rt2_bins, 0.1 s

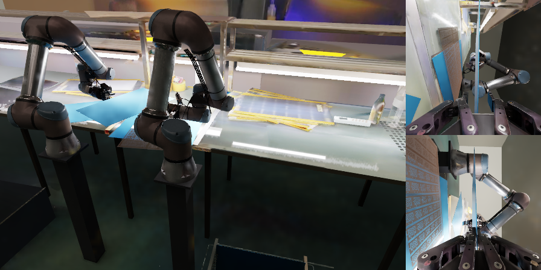R 331 -13 125, -1 100 3, 1 -3 100, 4. L 380 251 122, -39 -92 1, 1 1 100, 45. Camera -898 -696 743, 83 26 -50, 31 -95 0

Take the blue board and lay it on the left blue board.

0 128 128 128 128 128 128 255 128 128 128 128 128 128 239
